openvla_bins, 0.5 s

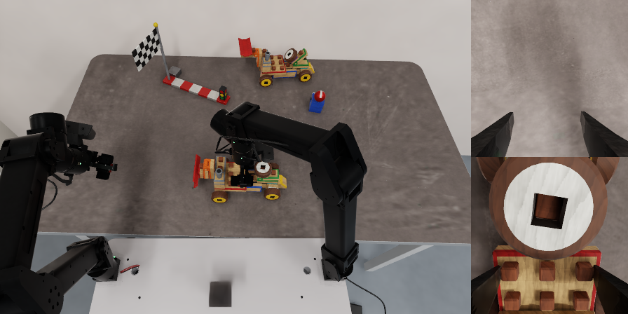R 19 46 860, 2 54 84, -3 84 -54, 77. L -361 23 757, 7 11 99, 98 18 -9, 56. Camera 836, 1 -52 -86

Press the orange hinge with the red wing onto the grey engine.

128 128 128 128 127 127 120 128 128 128 128 128 129 163
